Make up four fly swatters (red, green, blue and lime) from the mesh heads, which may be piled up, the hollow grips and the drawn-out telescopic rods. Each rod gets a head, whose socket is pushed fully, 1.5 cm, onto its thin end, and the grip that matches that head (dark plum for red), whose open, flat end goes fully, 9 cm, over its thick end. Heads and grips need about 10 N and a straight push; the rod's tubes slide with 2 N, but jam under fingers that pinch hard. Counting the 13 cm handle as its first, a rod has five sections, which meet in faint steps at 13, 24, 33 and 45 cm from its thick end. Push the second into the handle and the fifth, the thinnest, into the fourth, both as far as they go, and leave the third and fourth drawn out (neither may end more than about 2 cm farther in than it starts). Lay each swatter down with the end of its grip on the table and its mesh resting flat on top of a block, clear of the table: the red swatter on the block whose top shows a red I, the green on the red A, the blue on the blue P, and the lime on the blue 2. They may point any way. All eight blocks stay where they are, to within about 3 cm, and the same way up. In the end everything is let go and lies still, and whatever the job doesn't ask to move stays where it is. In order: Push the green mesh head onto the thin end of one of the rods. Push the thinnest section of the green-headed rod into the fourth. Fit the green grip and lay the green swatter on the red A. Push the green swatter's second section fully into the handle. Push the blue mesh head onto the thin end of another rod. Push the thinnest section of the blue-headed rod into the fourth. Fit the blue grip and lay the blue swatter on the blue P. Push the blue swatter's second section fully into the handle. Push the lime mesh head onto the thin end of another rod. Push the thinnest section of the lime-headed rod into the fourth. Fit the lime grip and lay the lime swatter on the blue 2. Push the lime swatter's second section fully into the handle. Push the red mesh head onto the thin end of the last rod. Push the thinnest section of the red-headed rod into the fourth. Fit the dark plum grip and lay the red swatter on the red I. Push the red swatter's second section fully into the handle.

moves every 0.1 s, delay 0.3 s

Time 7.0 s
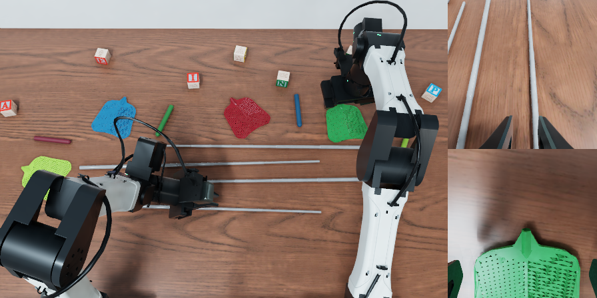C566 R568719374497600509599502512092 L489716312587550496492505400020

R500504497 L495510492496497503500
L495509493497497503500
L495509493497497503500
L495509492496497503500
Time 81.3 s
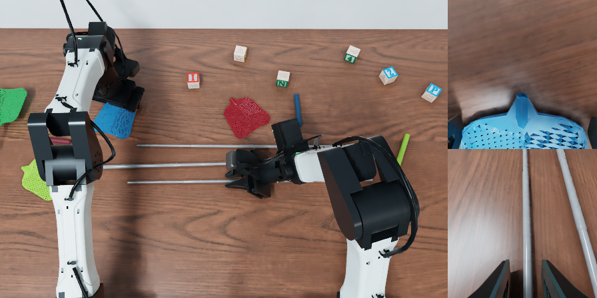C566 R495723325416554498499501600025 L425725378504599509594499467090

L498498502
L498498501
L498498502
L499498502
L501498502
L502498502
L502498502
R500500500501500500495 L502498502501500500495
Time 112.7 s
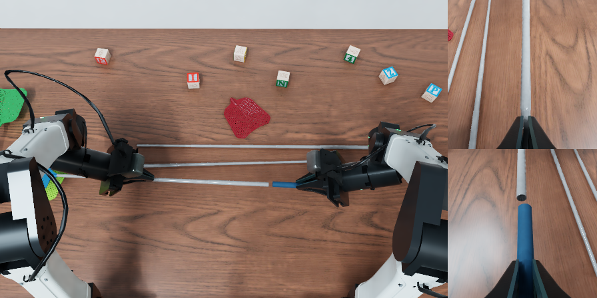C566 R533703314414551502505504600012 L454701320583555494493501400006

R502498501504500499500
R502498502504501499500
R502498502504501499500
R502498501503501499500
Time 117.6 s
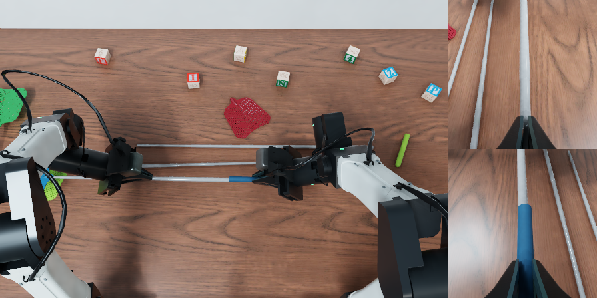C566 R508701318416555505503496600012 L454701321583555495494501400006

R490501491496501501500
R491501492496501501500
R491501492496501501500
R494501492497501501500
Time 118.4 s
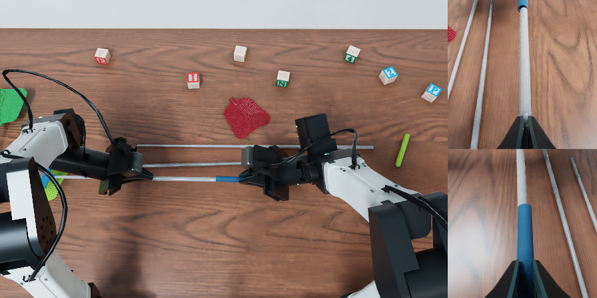C566 R502701318416554505505499600012 L454701321584555495494501400006

R499501493
R499501493
R499501494
R499500495
R499500497
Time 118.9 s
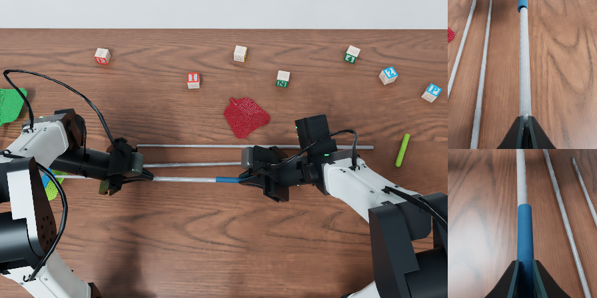C566 R502701317416554504505500600012 L454701321583555495493501400006

R499499498
R499499498
R499500498
R499499498
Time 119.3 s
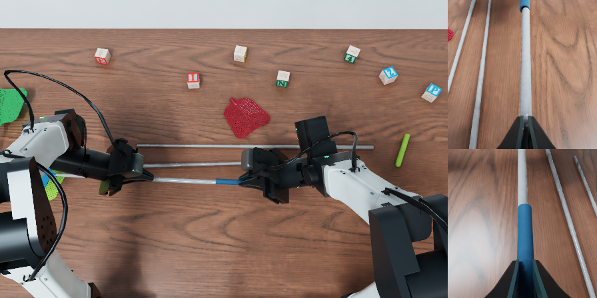C566 R502702316416554504505501600012 L454701320583555494493501400006

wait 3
R491498499500498502500 L509498499500500499500
R483496499501497503500 L519496498500501497500
R482495499501496504500 L523494497499502496500
R481493497499495506500 L525490496499503494500
R478489496500493509500 L528487494499504491500
R475487495500492512500 L531485493499504489500
R472485493500490513500 L534483492499505487500
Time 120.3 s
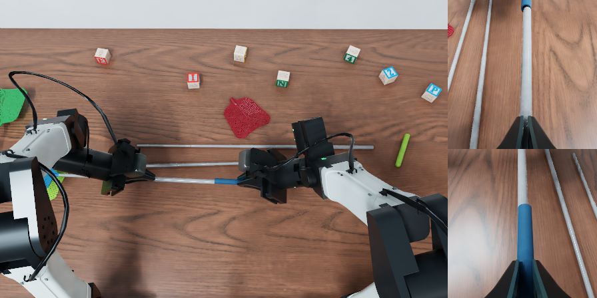C566 R501703317418556506506499600012 L455703321582557495494501400006

R470483491500489514500 L538481490499505485500
R468481491501489514500 L541480490499505484500
R466480490500489515500 L544479489499505483500
R464479487499488515500 L547478487498505482500
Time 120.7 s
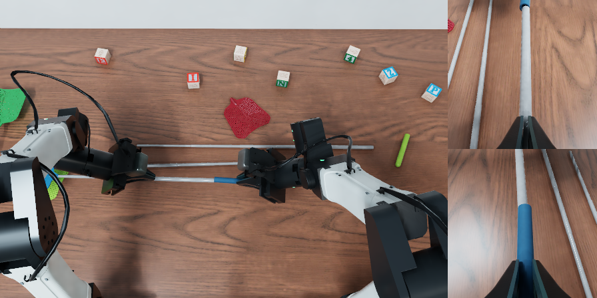C566 R501704319417556508508498600012 L454704322581558496494501400006

R462477486499487516500 L549476485498506480500
R460474485499486517500 L552473484498506479500
R458472483499485518500 L554471484498507478500
R456471481499483519500 L556468484499507476500
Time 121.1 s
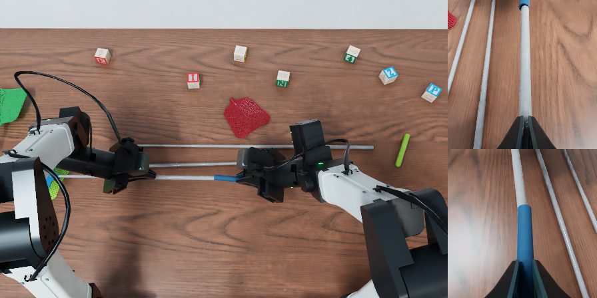C566 R501706320418556512512497599012 L454706323580560497496501400006

R461475481498485517500 L552467487500505477500
R488489499497496508500 L520479498501499488506
R499499509497502502500 L506485502501498494500
R500500500500500500500 L500500500500500500506
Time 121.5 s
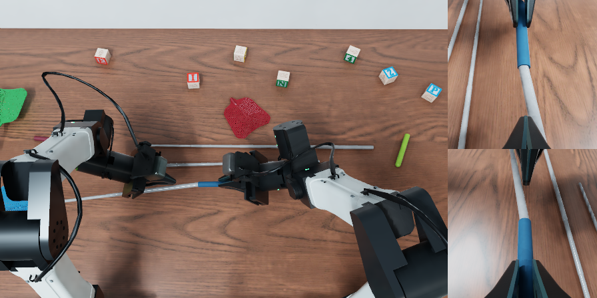C566 R488699314409542499497495600012 L469702317588546488488498401002

R500500500500500500500 L500500500500500500500
hold
R502502505
R503502506501503498500
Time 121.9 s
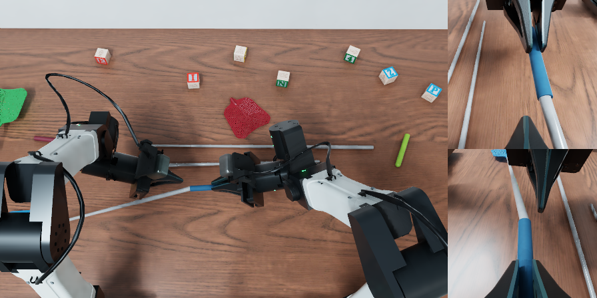C566 R487697312408539495494497600012 L471700318590542490490498401000

R503503507501503498500
R503503507501503498500
R503503507502503498500
R503503507501503498500
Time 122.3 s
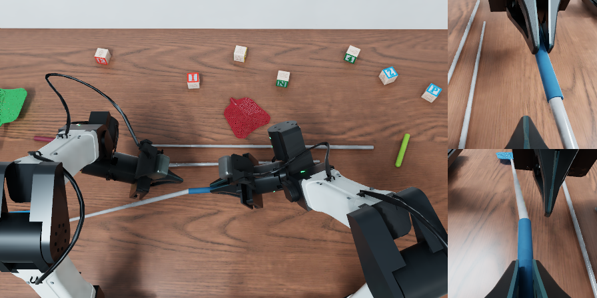C566 R487697312408538495493497600012 L471700318590541490490498401000

R503503507501503498500 L486496499500500501518
R503502506501503498500 L473491497500500501518
R503502505 L462492497505496499514
R502501504 L457496498511493498505
R501500503 L468499497511495499500
R501499502 L473501489509493500500
R501499502 L484500491507495501500
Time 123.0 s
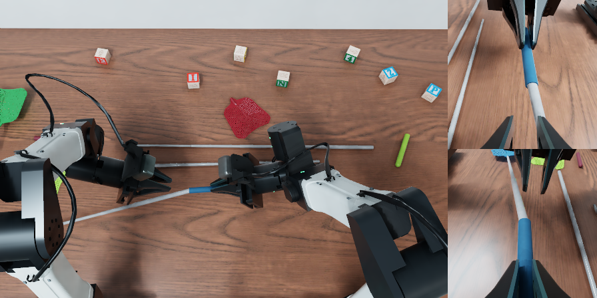C566 R487698312408539496494497600012 L461698315592539494496492400021

R501499502 L489497495506497501500
L495496500506500502500
L497497501505501502500
L497496501505500502500
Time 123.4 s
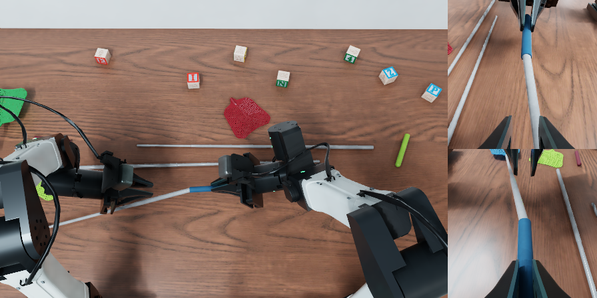C566 R487698313408540497495497600012 L455699313593538501503495400021

L497496501505500502500
L497497500504500502500
L498500500
hold
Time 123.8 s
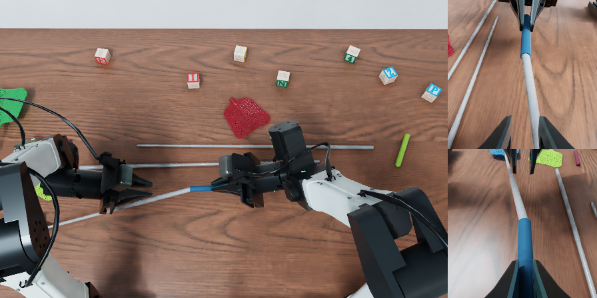C566 R487698313408540497495497600012 L455698313592538502503498400021

hold
hold
hold
hold
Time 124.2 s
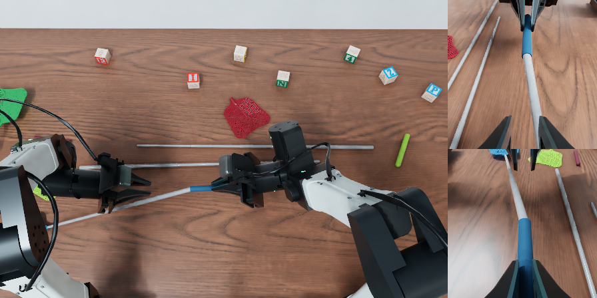C566 R487698313408540497495497600012 L454698313592539503503500400021

hold
L492500496500495500506
L492500495500495500506
L494499497499497499500
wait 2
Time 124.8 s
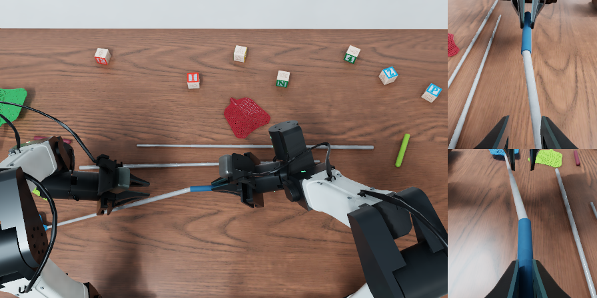C566 R487698313408540497495497600012 L452698312592539506507500400026

hold
hold
hold
hold
hold
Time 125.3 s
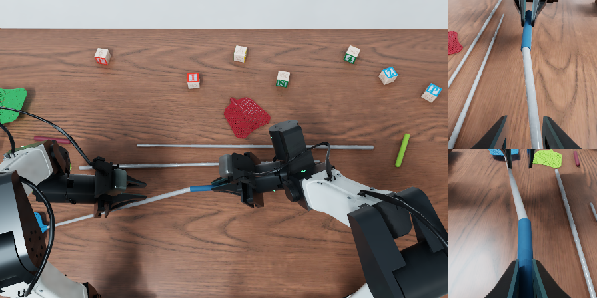C566 R487698313408540497495497600012 L452698312592539507507500400026

hold
L496505498500497506500
L491509494500493512500
L490511490497490514500
L492511488492490513500
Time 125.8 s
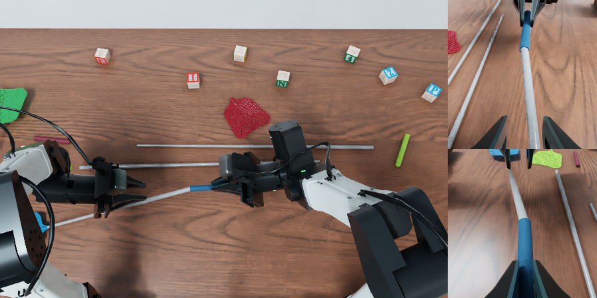C566 R487698313408539497495497600012 L452698312592540507507501400026

L495510490491492508500
L498511492491494505500
L500510495494496502500
L501510496496497501500
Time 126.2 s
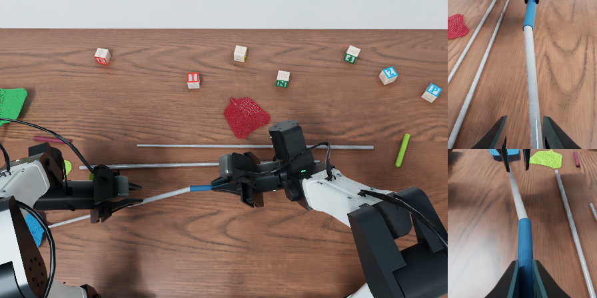C566 R487698313408539497495497600012 L449701310585551514514504401026

L502510496496498501500
L503511496496498500500
L504512495495499500500
L504510494495499499500
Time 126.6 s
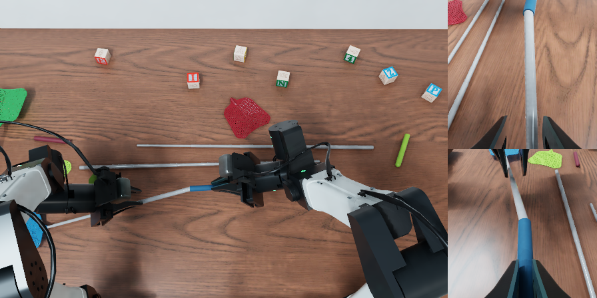C566 R487698313408539497495497600012 L448703310583553515516504401026

L504507495495499499500
L503505496496499500500
L503504496496499500500
L503504496496499500500
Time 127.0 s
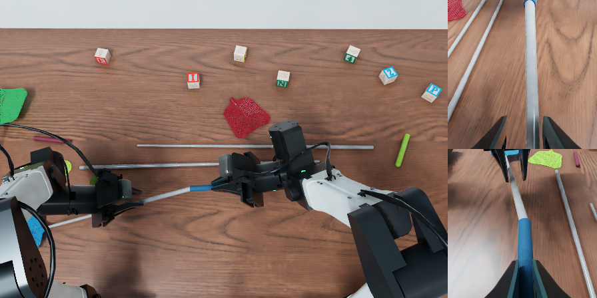C566 R487698313408539497495497600012 L448705310583553516516504401026

L503504496496499500500
L503503496496499500500
L502502497
L502501498
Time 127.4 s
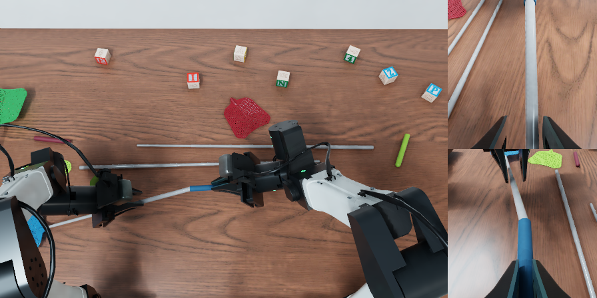C566 R487698313408539497495497600012 L448706310583554516517502402026

hold
hold
hold
hold
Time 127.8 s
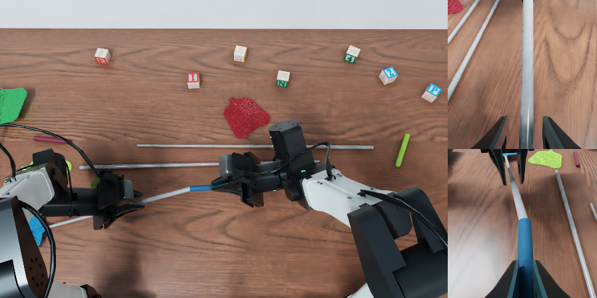C566 R487698313408539497495497600012 L449707309583554515518499402026

L500499501501500500495
L500499500501500500495
L500499500501500500490
L500499500501500500490
L500499501501500500490
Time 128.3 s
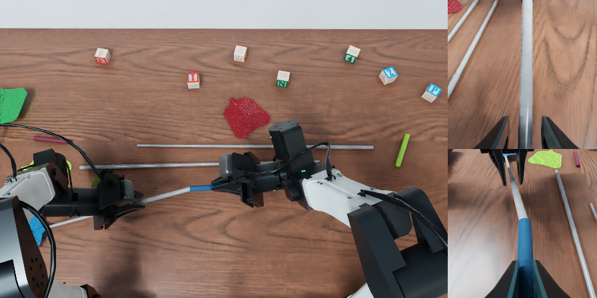C566 R487698313408539497495497600012 L449707309583554515518499402022

L500499501501500500493
L500499501501500500495
L500499500500500500495
L500499500500500500495
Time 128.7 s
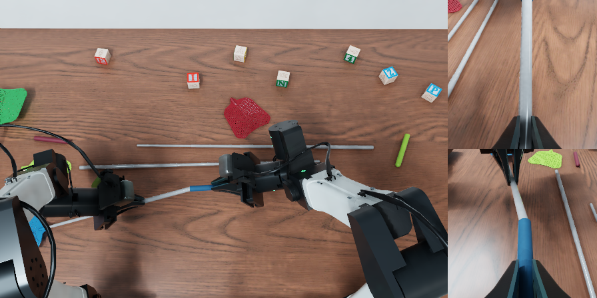C566 R487697313408539497495497600012 L449707309583554515518499402009

L500499500500500500495
R498499500500497496500 L500499501501500500505
R497498501501494493500
R495497504504491491500
